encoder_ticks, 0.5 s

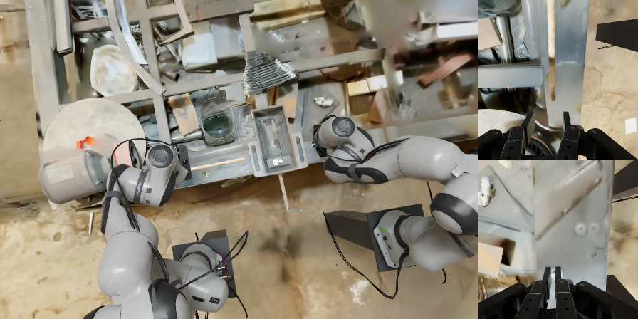R joints 25 17 7 -144 -7 162 127, 389 -146 20, 1 1 -100, -100 -1 -1, 9. L joints -27 -13 36 -159 36 143 65, 370 473 122, -1 22 -98, -100 -2 1, 40. Camera 230 204 1361, 11 -2 -99, -17 -99 0
2330,2242,2129,406,1973,3892,3489,9,1736,1896,2458,240,2461,3679,2793,40

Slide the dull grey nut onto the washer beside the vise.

2339,2243,2126,413,1971,3879,3499,0,1735,1890,2458,238,2461,3674,2793,40
